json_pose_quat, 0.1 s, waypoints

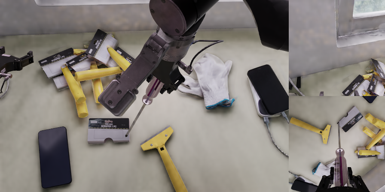R 392 -16 281, 4 11 -99, 71 69 10, 29. L 569 339 142, 80 -19 -57, -24 -97 -1, 71. Camera 115 30 837, 41 -3 -91, -7 -100 0
{"right": {"position": [0.392, -0.016, 0.281], "rotation": [0.001, -0.388, -0.920, -0.057], "gripper": 0.029}, "left": {"position": [0.569, 0.339, 0.142], "rotation": [0.052, 0.880, -0.112, 0.458], "gripper": 0.071}}

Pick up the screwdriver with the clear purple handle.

{"right": {"position": [0.358, 0.001, 0.295], "rotation": [-0.108, -0.231, -0.967, 0.003], "gripper": 0.000}}
